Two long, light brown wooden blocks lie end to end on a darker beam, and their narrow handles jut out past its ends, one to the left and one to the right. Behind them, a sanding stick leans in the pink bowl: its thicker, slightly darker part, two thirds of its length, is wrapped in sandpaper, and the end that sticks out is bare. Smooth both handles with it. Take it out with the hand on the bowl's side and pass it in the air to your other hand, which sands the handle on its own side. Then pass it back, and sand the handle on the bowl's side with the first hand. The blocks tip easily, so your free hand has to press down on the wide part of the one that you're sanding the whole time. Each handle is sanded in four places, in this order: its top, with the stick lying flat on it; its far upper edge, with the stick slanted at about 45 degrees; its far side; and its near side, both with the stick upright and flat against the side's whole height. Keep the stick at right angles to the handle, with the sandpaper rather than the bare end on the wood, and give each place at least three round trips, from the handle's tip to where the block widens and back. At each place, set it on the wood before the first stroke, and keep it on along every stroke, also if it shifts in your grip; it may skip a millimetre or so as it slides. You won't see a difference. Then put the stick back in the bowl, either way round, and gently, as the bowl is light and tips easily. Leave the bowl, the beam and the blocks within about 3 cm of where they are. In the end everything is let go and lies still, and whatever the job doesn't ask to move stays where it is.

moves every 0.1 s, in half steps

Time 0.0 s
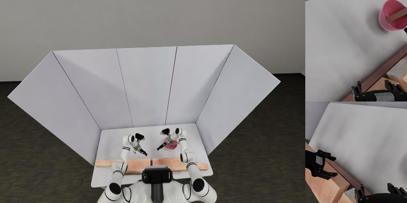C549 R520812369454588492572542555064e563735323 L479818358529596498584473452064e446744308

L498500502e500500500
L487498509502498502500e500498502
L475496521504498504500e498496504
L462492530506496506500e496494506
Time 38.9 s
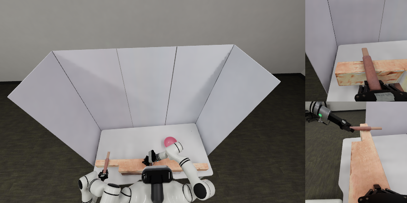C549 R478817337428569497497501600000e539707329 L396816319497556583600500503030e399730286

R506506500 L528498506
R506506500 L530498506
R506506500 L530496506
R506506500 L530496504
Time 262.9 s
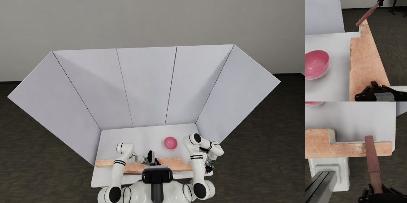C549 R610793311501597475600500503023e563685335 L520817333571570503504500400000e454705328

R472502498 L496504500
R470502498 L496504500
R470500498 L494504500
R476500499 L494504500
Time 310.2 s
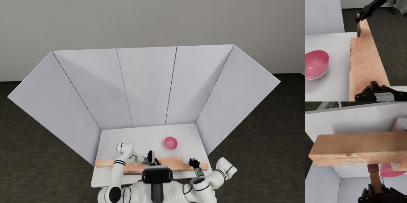C549 R593804343497560580400500497024e621716301 L520817333571570503504500400000e454705328

R530500500 L496504500
R536500500 L496504500
R534500500498500500490 L494504500
R534500498 L494504500
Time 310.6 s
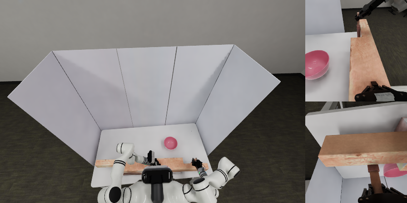C549 R599805343497560580400499497024e622713301 L520817333571570503504500400000e454705328

R534500500 L496504500
R534500500 L496504500
R528500500 L494504500
R528500498 L494504500
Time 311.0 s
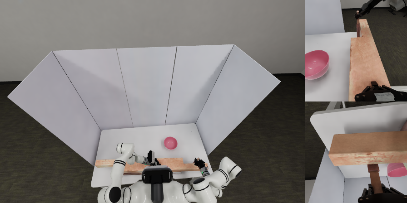C549 R604804343497560580400499497024e623710300 L520817333571570503504500400000e454705328

R530500498 L496504500
R534502498498498498490 L496504500
R534500498 L494504500
R534500500 L494504500
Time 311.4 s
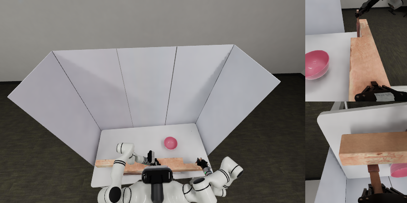C549 R610805343497561579400499497024e624708300 L520817333571570503504500400000e454705328

R534500500 L496504500
R534500498 L496504500
R528500498 L494504500
R528500498498500498490 L494504500
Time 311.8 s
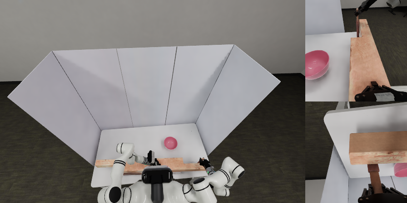C549 R616805343497561579400499497024e624706299 L520817333571570503504500400000e454705328

R530502496 L496504500
R534500498 L496504500
R532500498 L494504500
R534500498 L494504500
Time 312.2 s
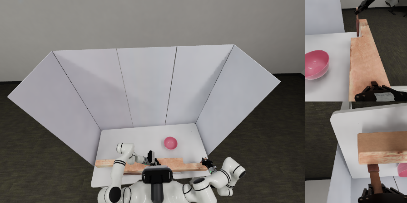C549 R621804344497561579400499497024e625705298 L520817333571570503504500400000e454705328

R534500496 L496504500
R534502496498500498490 L496504500
R526502495 L494504500
R504500500496500498490 L494504500
